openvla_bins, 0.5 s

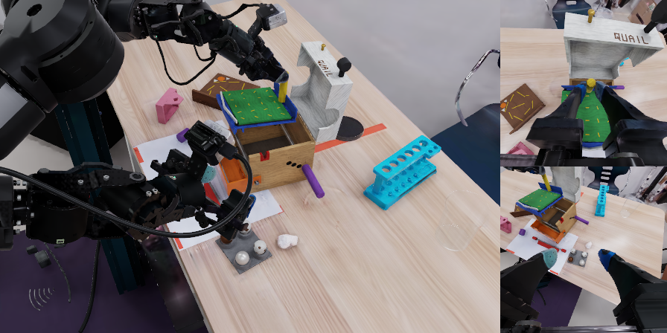R -26 30 731, 53 -6 85, 76 48 -44, 69. L 62 -170 949, 74 36 56, 29 58 -76, 14. Camera 771, 0 -69 -73

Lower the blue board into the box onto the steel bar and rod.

128 128 128 128 128 128 189 136 138 124 127 126 124 0
